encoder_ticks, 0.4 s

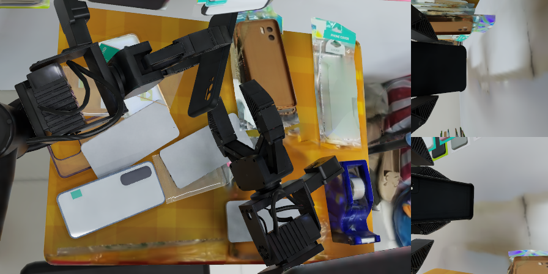R joints 30 -19 27 -125 -97 -9 13, 382 -50 185, 92 38 10, 4 17 -98, 100. L joints -8 18 -9 -103 115 55 20, 438 -35 194, 39 -91 -14, -4 -16 99, 78. Camera 154 194 903, 19 -27 -94, -6 -96 27
2388,1836,2351,624,940,1946,2193,100,1959,2252,1948,881,3353,2671,2276,78

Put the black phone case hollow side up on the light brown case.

2329,1843,2406,640,953,1901,2168,96,1957,2264,1939,881,3352,2666,2265,67
